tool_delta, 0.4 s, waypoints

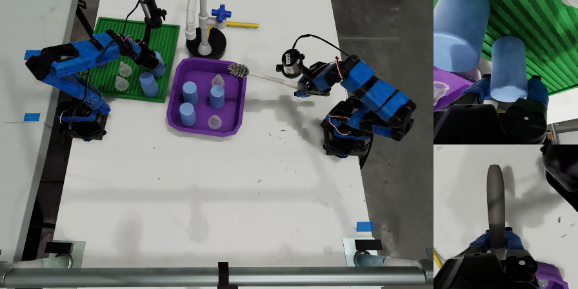R 223 590 349, -26 93 27, -13 24 -96, 11. L -150 609 456, 39 86 33, -65 0 76, 39. Camera 672, 2 94 33, 100 -2 0

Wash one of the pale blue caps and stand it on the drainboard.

R499500499500500501489 L490494482500493500461
